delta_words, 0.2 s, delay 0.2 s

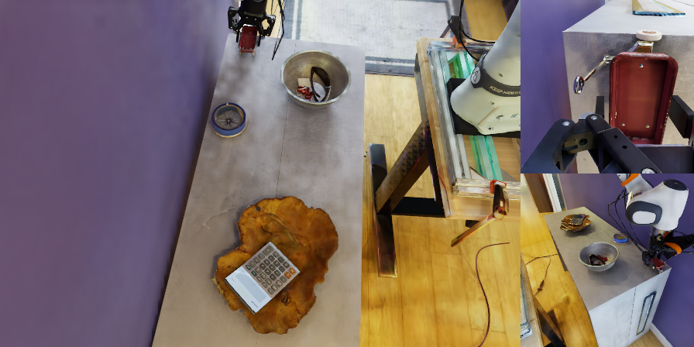R -34 867 903, -15 98 -12, 98 13 -12, 63. Camera 899, 0 89 45, 100 0 0

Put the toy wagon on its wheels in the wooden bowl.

R left 2 down 1 tipaway 0 close 41
